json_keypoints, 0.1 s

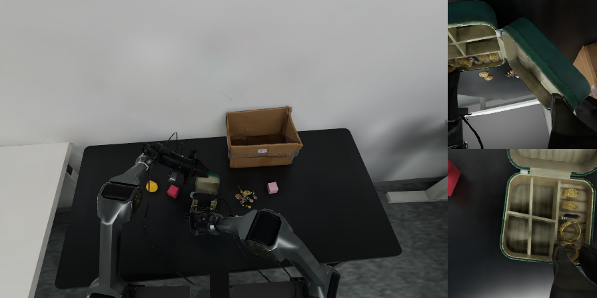R 284 32 38, 42 -9 -90, -15 -99 2, 20. L 430 35 110, -6 -78 -62, 96 -21 18, 18. Camera -80 -5 1050, 55 -4 -83, -5 -100 1
{"right": {"points": [233.3, 42.2, 146.7, 286.7, 51.4, 37.7, 280.6, 12.1, 38.7]}, "left": {"points": [437.0, 128.6, 184.0, 448.4, 30.6, 113.1, 412.0, 38.7, 106.2]}}

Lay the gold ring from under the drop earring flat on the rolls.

{"right": {"points": [233.3, 41.9, 146.7, 287.6, 57.6, 37.6, 279.7, 5.9, 38.8]}, "left": {"points": [437.0, 128.6, 184.1, 447.8, 30.8, 113.1, 412.8, 38.5, 106.5]}}
